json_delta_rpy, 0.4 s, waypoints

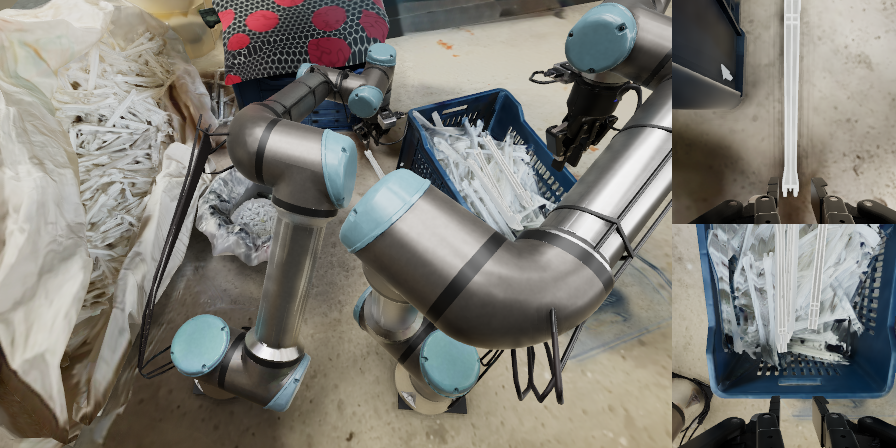R 356 -452 398, -22 -10 -97, 39 -92 1, 30. L 691 -91 75, -1 0 -100, -44 90 0, 30. Camera -156 -32 953, 52 3 -85, 7 -100 0

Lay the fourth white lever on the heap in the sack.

{"right": {"position": {"x": 0.1, "y": 0.0, "z": 0.1}}, "left": {"position": {"x": -30.8, "y": -16.2, "z": -38.2}, "rotation": {"roll": 0.0, "pitch": -0.1, "yaw": 0.0}, "grip": 0.35}}
